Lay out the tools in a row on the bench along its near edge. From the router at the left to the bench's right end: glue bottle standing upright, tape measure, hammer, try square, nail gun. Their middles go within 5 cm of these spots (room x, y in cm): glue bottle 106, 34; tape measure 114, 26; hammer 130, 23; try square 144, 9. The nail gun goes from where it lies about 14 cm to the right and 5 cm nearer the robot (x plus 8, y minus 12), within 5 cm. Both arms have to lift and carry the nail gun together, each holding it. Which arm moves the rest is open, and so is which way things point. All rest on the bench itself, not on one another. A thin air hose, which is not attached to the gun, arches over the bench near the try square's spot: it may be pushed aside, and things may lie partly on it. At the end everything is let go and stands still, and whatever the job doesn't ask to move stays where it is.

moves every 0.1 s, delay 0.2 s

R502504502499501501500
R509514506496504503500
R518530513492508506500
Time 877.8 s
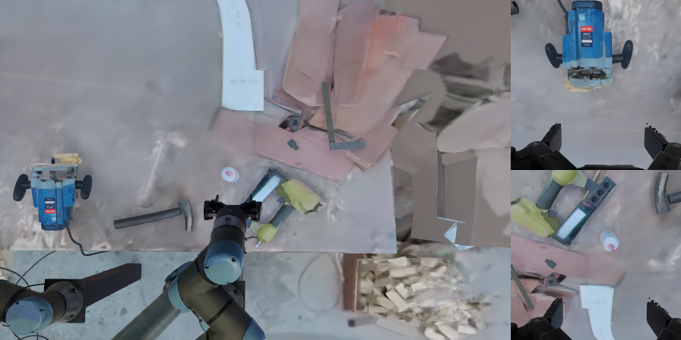C582 R488745268500588548400500501087 L304745270499588548400498502088

R526548519488513508500
R530564523485516510500
R530578524482519510500
R528589523480521509500
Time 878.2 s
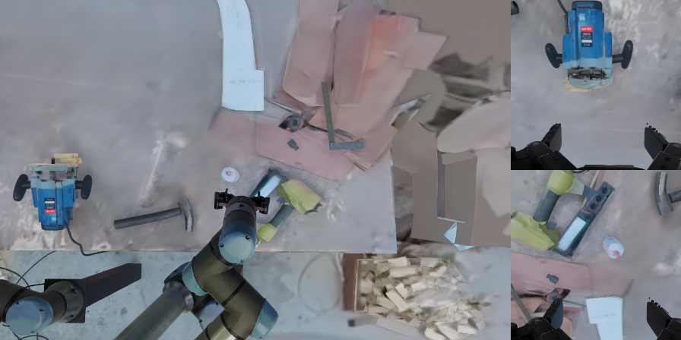C582 R495756273499592539401493513087 L304745270499588548400498502088

R523597520478522507500
R518601514477522505500
R512601509478521503500
R507596503479519500500
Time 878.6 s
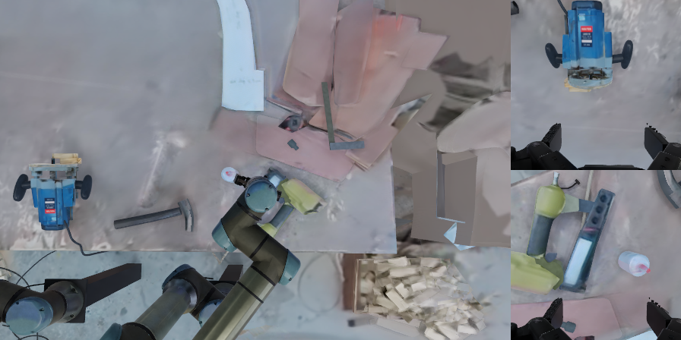C582 R505788281496599516409490540087 L304745270499588548400498502088

R502586498482517498500
R500573495484514497500
R498555494488510497500
R498535496492506498500
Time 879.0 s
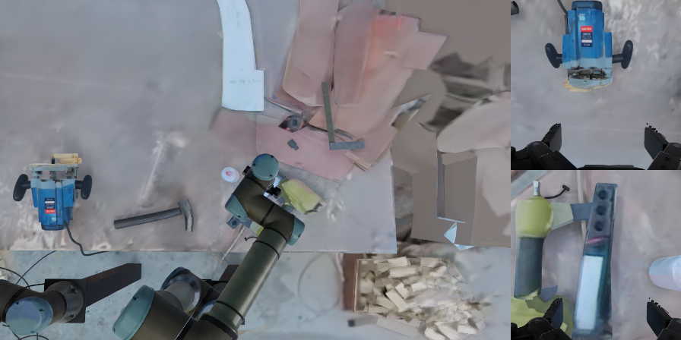C582 R507821282497600491421503561087 L304745270499588548400498502088

R498516497497502500500
R499505499
hold
hold
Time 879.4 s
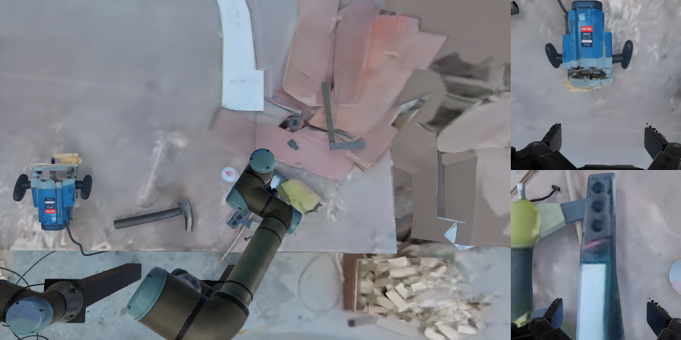C582 R507833280498598483426510566087 L304745270499588548400498502088

hold
L502500502
L509501507500499498500
L519502515499498495500
L531503523499497492500
L543505529498496489500
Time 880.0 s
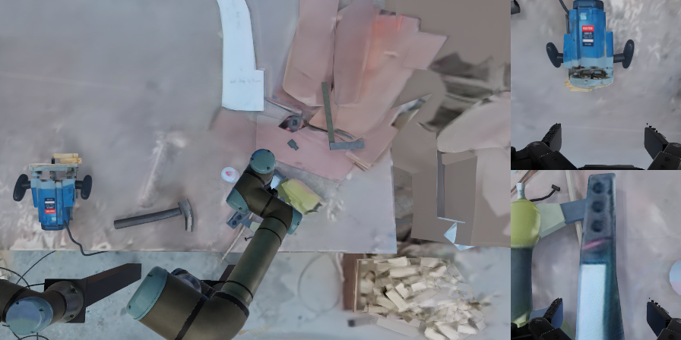C582 R507833280498598483426510566087 L305746271500588548400499501088

L554508534497495487500
L564510538495494485500
L574514540494494484500
L585517539493493483500
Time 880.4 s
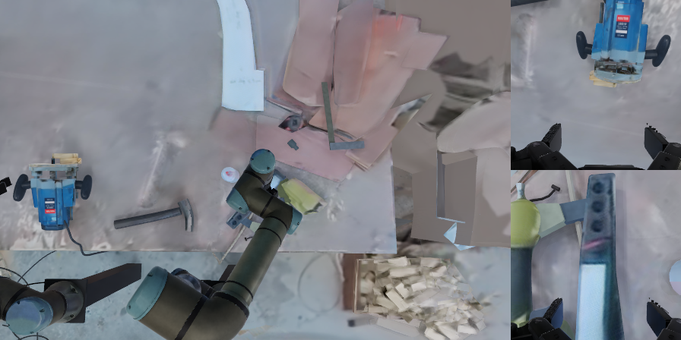C582 R506833280498598483426510566087 L321748281509589545401513496088

L594522537491493482500
L602526533489492482500
L609532528487491481500
L615536520485491482500
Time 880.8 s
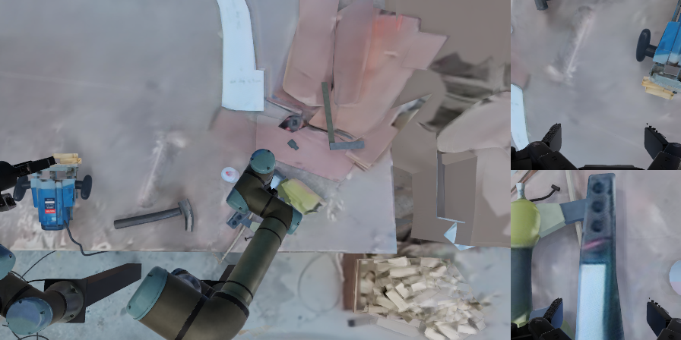C582 R506833280498598483426510566087 L351755295525589538407532485088

L619541512483491483500
L621546503481491484500
L621551493479491485500
L619554483477491487500
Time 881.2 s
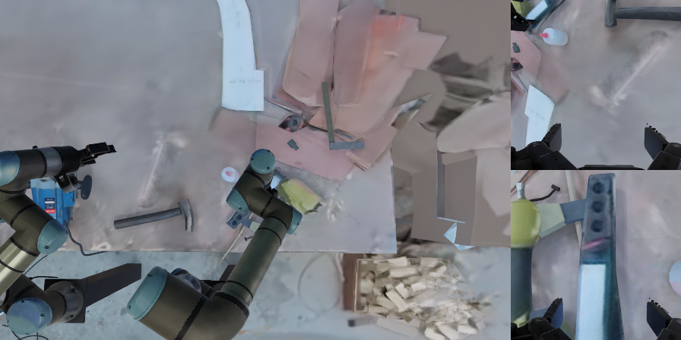C582 R506833280498598483426510566087 L392768302541588525418548468088

L615557474477492489500
L610559466476492491500
L601561458477493493500
L593561452476493495500
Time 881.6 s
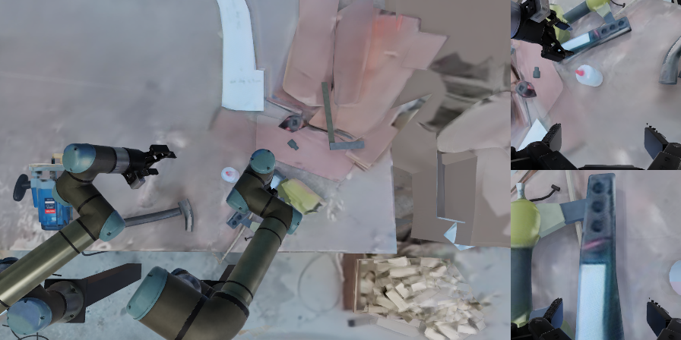C582 R506833280498598483426510566087 L435788296553584506431548446088

L584561447477494497500
L575558445478495498500
L564555445480496499500
L554551447482496500500
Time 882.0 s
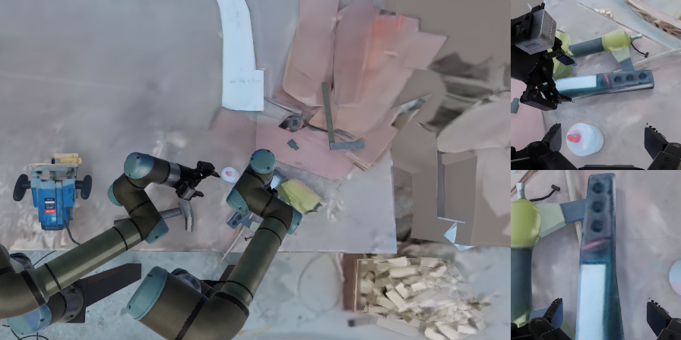C582 R506833280498598483426510566087 L467809279559580487439533428088

L545546451483496502500
L536539456486497502500
L527532464489498502500
L518524473492499501500
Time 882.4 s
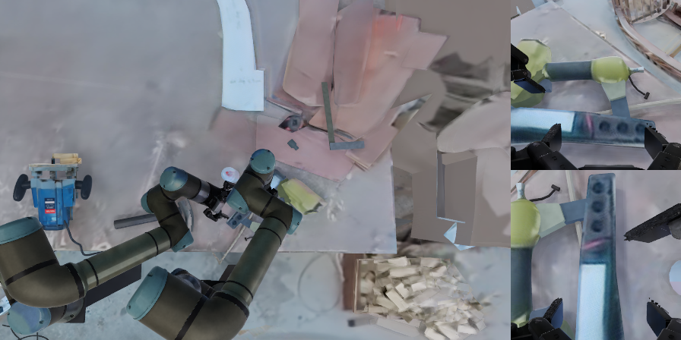C582 R506833280498598483426510566087 L486827260559576473443516420088

L511515483495499501500
L505506492
L502502497
hold
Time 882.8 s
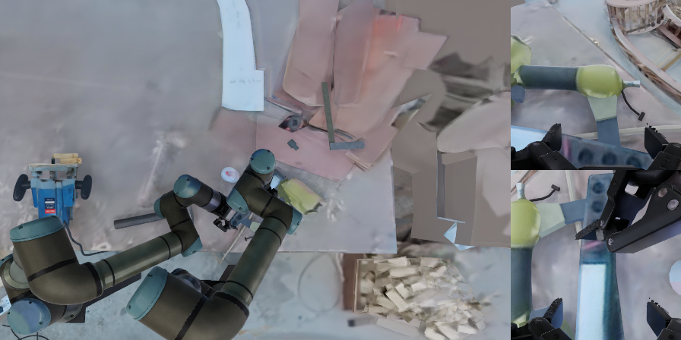C582 R506833280498598483426510566087 L492835251559574466444507418088

hold
hold
R500503498 L502504498499501500474
R500506496499500500500 L504507495499502500474
R500509494498499501500 L505508494498503500475
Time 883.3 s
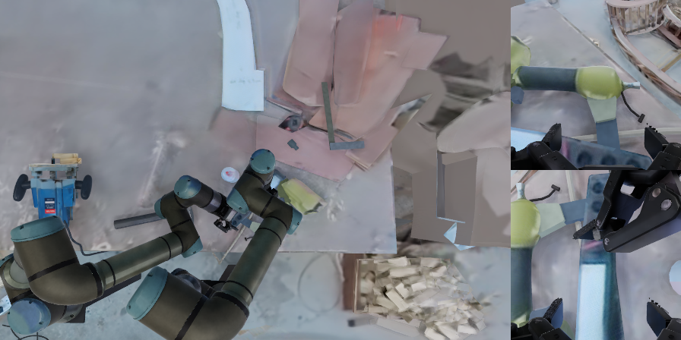C582 R506833280498598483426510566087 L493835251559574466444507417087

R500509494 L505508493499502500492
R500510495 L505508495
R500511496 L505508496
R500512498 L505509497
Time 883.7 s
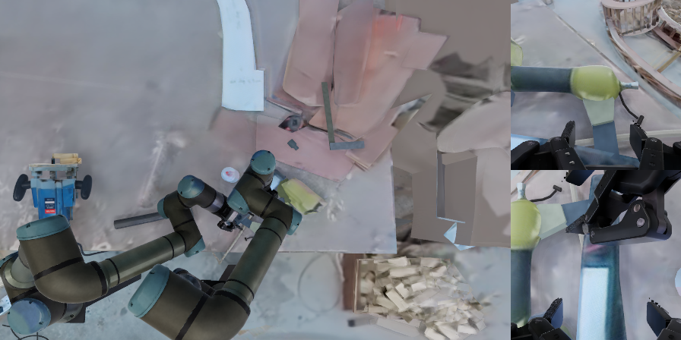C582 R506836279497598481425510565087 L494838249558573464442505419062

R500512498 L505508497
R500511498 L505508497
R500510498 L504507498
R500508498 L504506498
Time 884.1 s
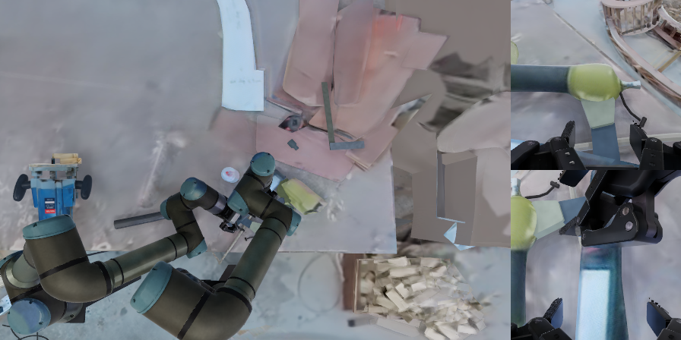C582 R506840278497598481425510565087 L496841248558573464442505419062

R500507498 L503506499
R500507498 L503505498
R501507499 L503505499
R501506499 L503504498
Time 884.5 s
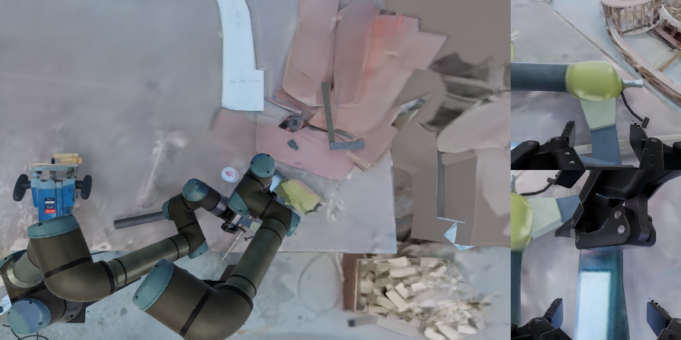C582 R506842278497598481425510565087 L497843247558573464442505419062

R500505499 L503504499
R500505498 L503503499
R500505499 L503503499
R500504499 L502503499
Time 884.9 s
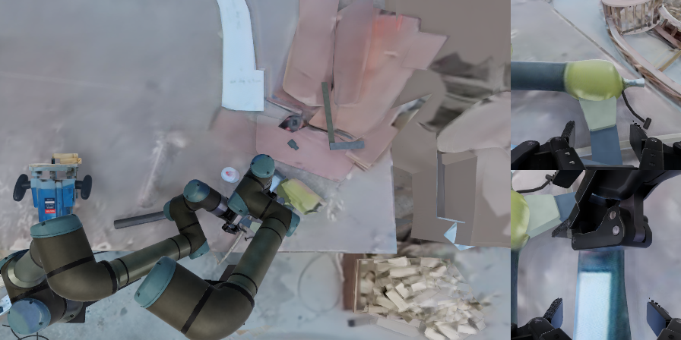C582 R506844277497598481425510565087 L497845247558573464442505419062

R500504499 L502503499
R500504499 L501503500
R500504499 L502503500
R500503499 L501503499
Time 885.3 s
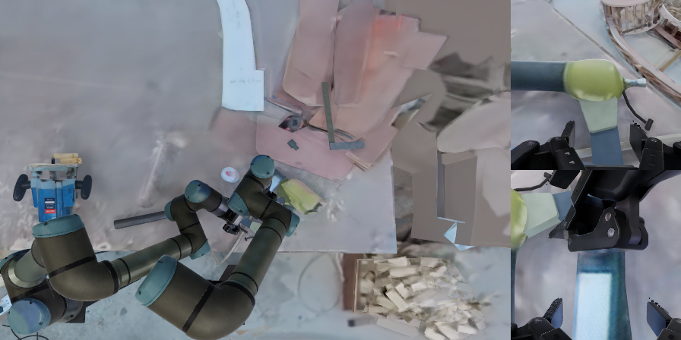C582 R506845277497598481425510565087 L498846246558573464442506419062

R500503499 L502503499
R500504499 L501503499
R500504499 L501504499
R500504499 L501503499
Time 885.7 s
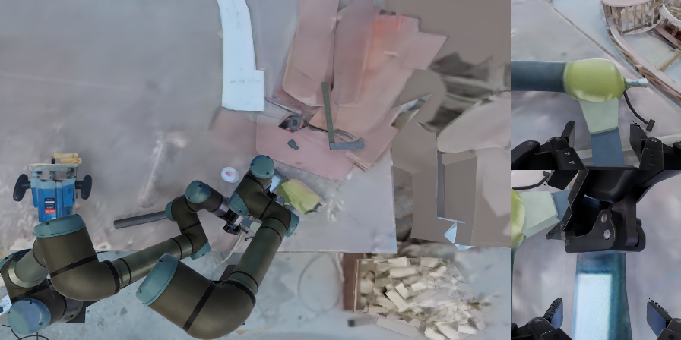C582 R506846277497598481425510565087 L499846246558573464442506419062

R501503499 L501504499
R501503499 L501503499
R500503499 L501503500
R500502499 L500502500
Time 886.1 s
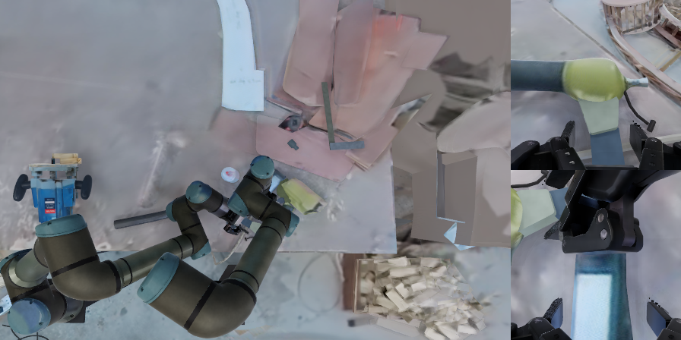C582 R506847277497598481425510565087 L499847246558573464442506419062

hold
hold
hold
R500500499500500500460 L500501500500500500460
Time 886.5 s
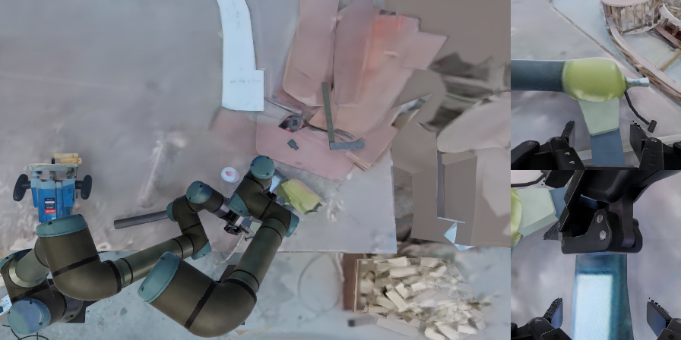C582 R506848277497598481425510565087 L499847246558573464442506419062

R500500499500500500460 L500501500500500500460
R500499499500500500460 L500500500500500500460
R501498501500500500460 L500500500500500501460
R500498501500500500460 L500499500500501500464
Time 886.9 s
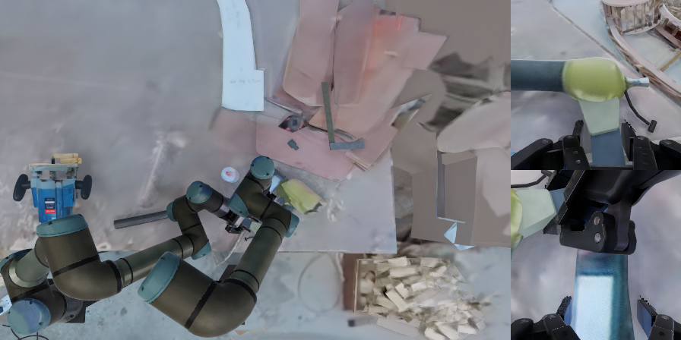C582 R506848277497598481425510565067 L499847246558573464442506419040

R500498501500500500460 L500499500500500500464
R500495501500500500460 L500496500500500500464
R500492501 L500493500
R501486500 L501487500
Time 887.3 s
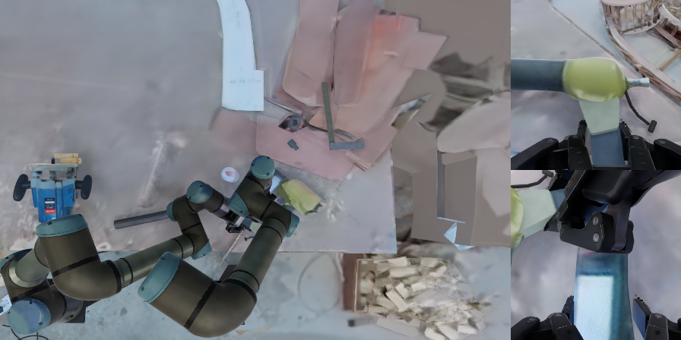C582 R506848277497598481425510565063 L499847246558573463442505419036

R503483500 L503482499
R507479499 L508477498
R510479498 L511475497
R512479497 L514475496
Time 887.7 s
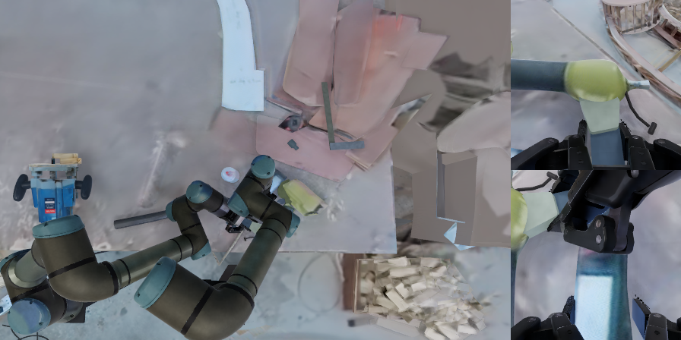C582 R506843276497598481425510565062 L499844246557574463442504419035

R512480497 L514476496
R512482497 L514478496
R511484497 L512480496
R507491499 L508486497
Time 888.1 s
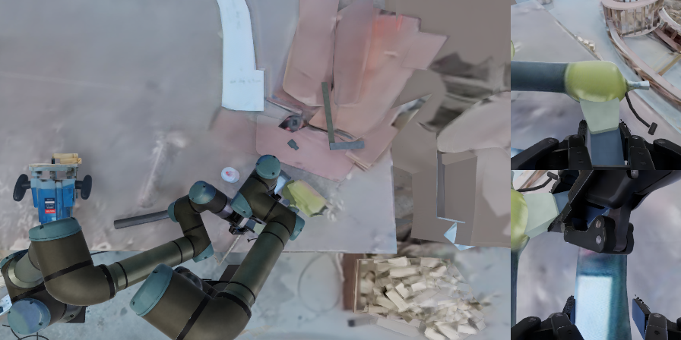C582 R510836275497598481425510565062 L503837244557574463442504419035

R503496500 L504491499
L502495500
L502495500
L502495500
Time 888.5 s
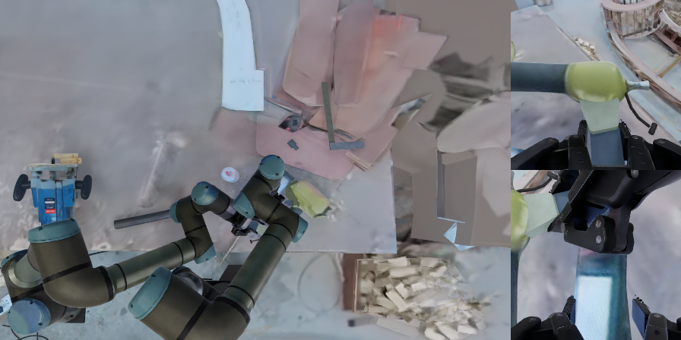C582 R512833274497598481425510565062 L505834244557574464442505419035

L501496499
L501497499
L501497499
L501498499
